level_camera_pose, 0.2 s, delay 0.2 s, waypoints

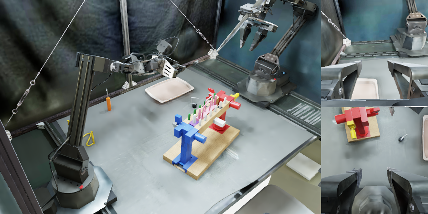R 337 450 989, -34 90 -28, -61 1 79, 36. L 87 584 1085, 79 22 58, 58 4 -81, 44. Camera 755, 0 60 80, 100 0 0
R584613497466590472439501579036 L522646521579522558558504419044

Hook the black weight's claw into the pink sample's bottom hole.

R584613497466590473438501579036 L523654517584526548549506413044
